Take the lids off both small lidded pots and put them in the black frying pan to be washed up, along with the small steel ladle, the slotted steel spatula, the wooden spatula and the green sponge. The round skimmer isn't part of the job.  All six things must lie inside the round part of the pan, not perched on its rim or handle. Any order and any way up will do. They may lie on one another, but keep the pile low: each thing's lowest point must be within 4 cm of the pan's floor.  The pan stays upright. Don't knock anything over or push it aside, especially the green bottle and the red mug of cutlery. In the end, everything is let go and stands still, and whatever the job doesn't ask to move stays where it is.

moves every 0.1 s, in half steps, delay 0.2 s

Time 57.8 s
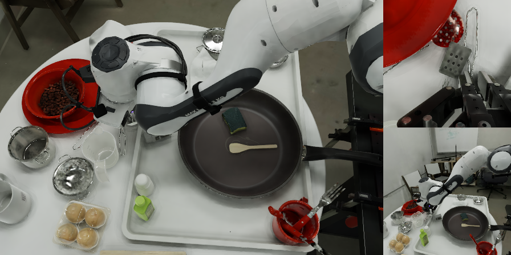C563 R459698359492598518590499544016e572586332

R500496500
hold
R504500499
hold
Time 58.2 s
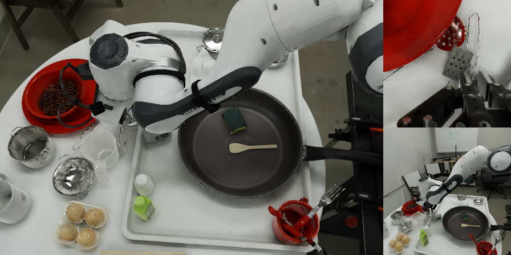C563 R458697359491598518590500544016e572586332

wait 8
R500496502
R500496502
R499500504
R497506504
R497510504
R497514504
R497514504
R497514504
R497514504502498500484
R497512504502498502484
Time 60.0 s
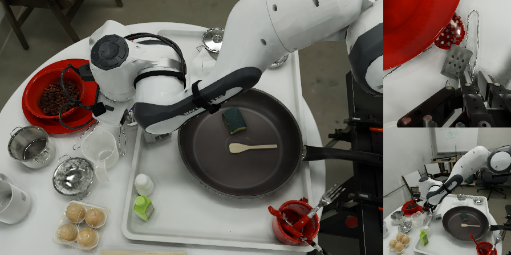C563 R459697359492598518590500544016e572586332

R495510505502500502488
R495508505502500502495
R495508505
R495508505
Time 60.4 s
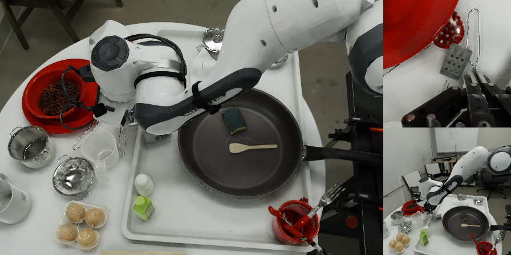C563 R459698359492598518590499544004e572587332

R495508505
R495508503
R498508502
R498508500
R498508500
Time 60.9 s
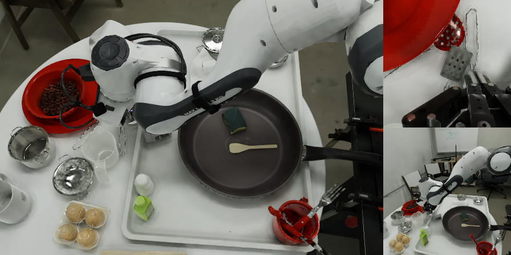C563 R459698359491598518590500544004e572587332

R498508500
R498508500
R498508500
R498508500
R500508498
R500508498
R500508498
R500506498500510502496
R500504498499522504496
R500504498497534507496
R501504496497540507496
R501492494497530506497
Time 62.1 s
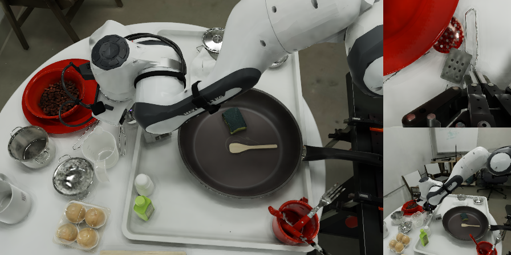C563 R458698360491598519592501540003e572587332

R501478492497520504497
R502446490498512502498
R502412488498510502498
R523378478498508500500
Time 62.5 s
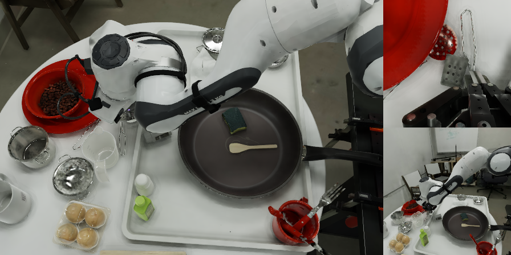C563 R458697361490598519596504529001e572586332

R547356464497508495500
R579378450497508493500
R500500500500500500500
R500500500
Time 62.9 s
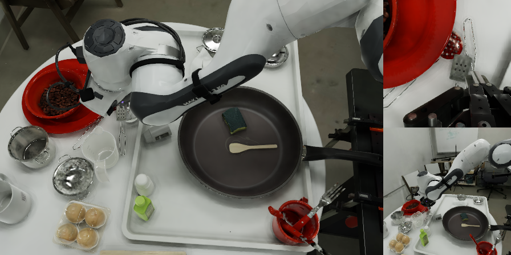C563 R456685360488597520596506528000e573579332

R488522510
R487518506
R486504499
R487490495
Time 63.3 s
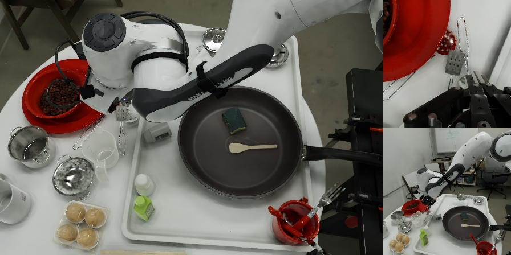C563 R458683359489597521596505528000e574573332

R487484493
R489484492
R492488490
R498492489
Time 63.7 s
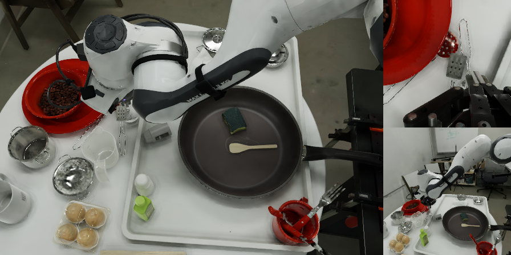C563 R457684360488597521596505528000e573575332

R501496492
R504498499
R506498501
R506498503
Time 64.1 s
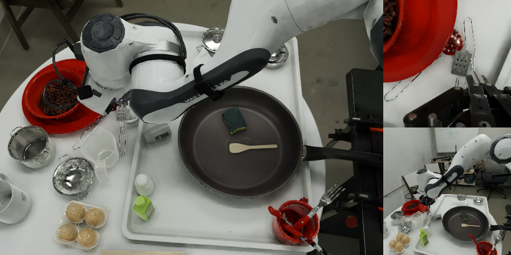C563 R456683359487597520596507528000e573575331

R504498501
R504498501
R504498499
R504498499
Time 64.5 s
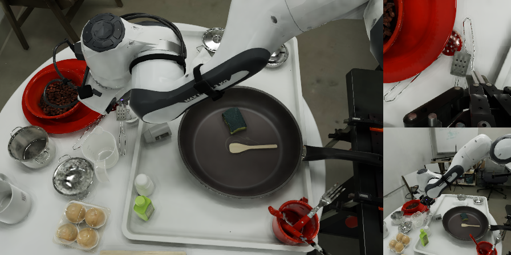C563 R456683359488597520596506528000e573575331

R497506516502500498514
R492514533504502499508
R484526552507502497505
R477540559507502497500
R473548556
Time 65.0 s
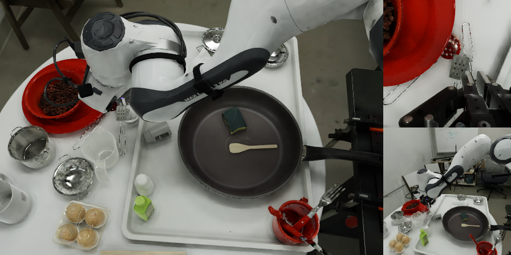C563 R456683362488597522596506528010e573576331

R476556542
R480556531
R484550521504502501500
R487540516
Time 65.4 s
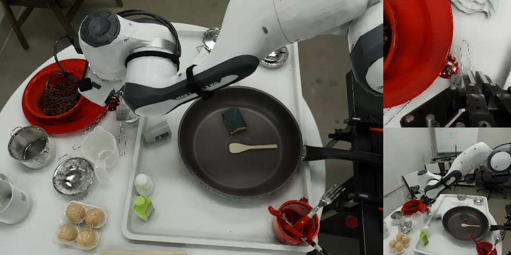C563 R454687369489597524596504528008e572586331

R491534515
R493530513
R497530516
R499526516
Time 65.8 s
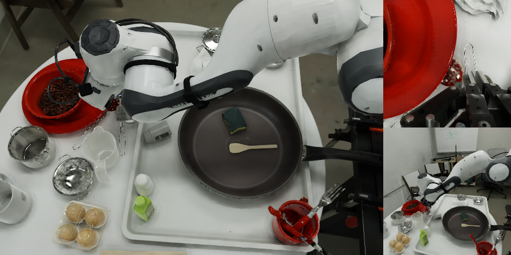C563 R453692370489596525596503528008e572596330

R501526516
R503528517
R505524515
R505520515
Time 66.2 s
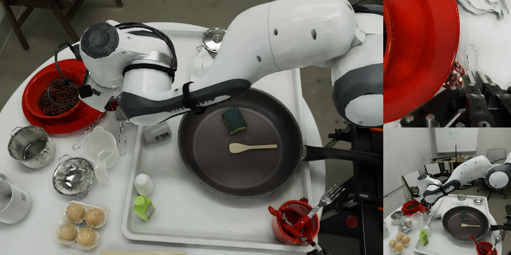C563 R452694370489596525596504529008e572602329

R508516514
R508512514
R508512514
R508512512
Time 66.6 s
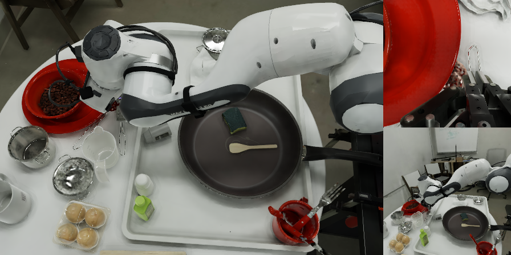C563 R451695370488596525596504529008e573606328

R506512511
R502508509
R501502504
hold
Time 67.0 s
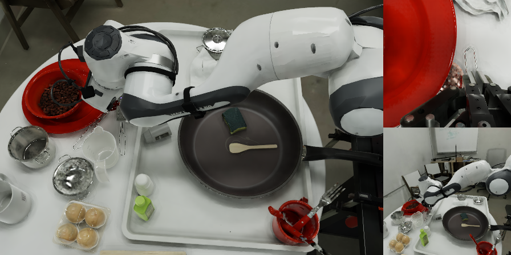C563 R453697372489596525596504528008e573608328

R498496500
hold
hold
hold
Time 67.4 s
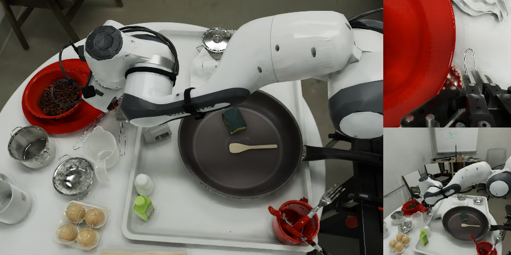C563 R452697372489596526596504527008e574610328

hold
R507500503
R513500505501500496500
R517500507
R515502507e491432517
R511500508
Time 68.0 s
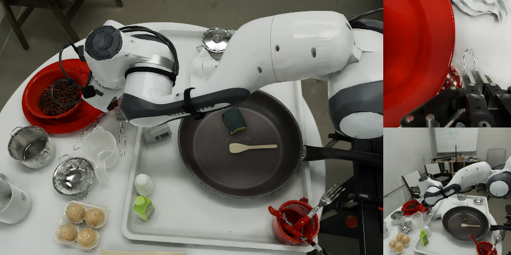C563 R453697372489596526596503527008e573609328

R509504508
R505508505
R503508505
R503510505
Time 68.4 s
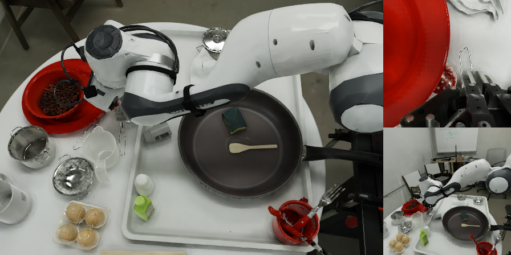C563 R454698372491596525596502527008e573606329

R503510505e499490504
R503510505e499490504
R501510504
R502510502
R502510500
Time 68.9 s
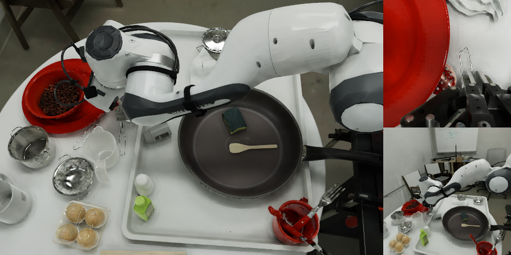C563 R454698373491596526596501528008e573606329

R503510496
R505510495
R507510493
R507510493
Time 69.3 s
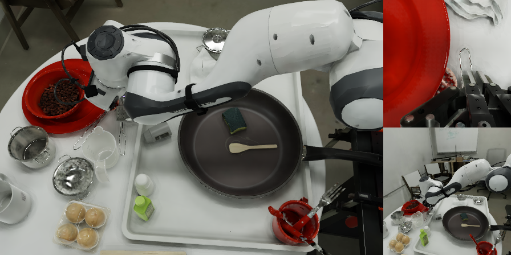C563 R454698373490596527596503527008e573606329

R507510493e499498496
R507510493e499502496
R507510495e499506494
R505510495e499508494
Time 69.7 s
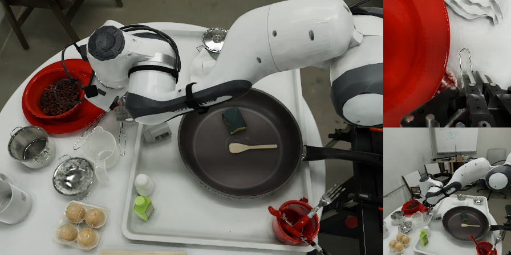C563 R454698373489596527596503527008e573604330

R505510495
R505508497
R505508497
R505508497
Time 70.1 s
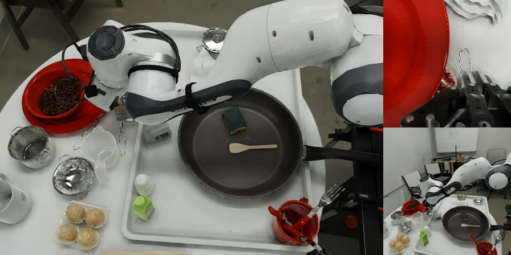C563 R454698373489596526596503527008e573603330

R505508497
R511508496
R515508495
R522508494
R527508495
